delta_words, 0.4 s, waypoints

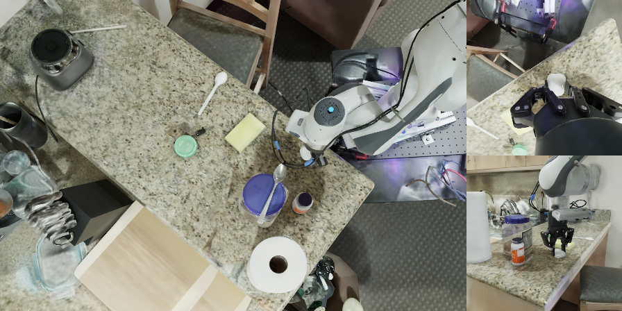R 235 1350 395, 4 100 2, 31 1 -95, 45. Camera 1401, 0 96 27, 100 0 0

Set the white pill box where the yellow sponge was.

R right 45 down 5 near 40 tipnear 1 ccw 1 tipleft 2 close 41
